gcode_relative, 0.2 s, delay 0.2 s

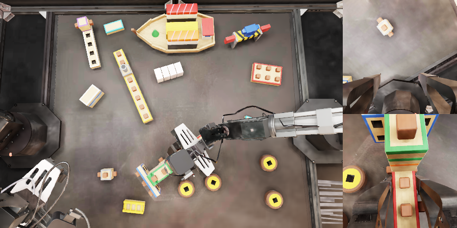R -89 13 55, -40 60 -70, 83 56 1, 31. L -124 293 178, 0 -1 -100, -81 58 0, 58. Camera -29 15 697, 13 0 -99, -1 -100 0

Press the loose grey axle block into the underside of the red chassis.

T1 G91 G1 X-0.1 Y0.3 Z3.3 A0.0 B0.0 C0.0 S0.0
T2 G91 G1 X0.0 Y0.0 Z0.0 A0.0 B0.0 C0.0 S58.4
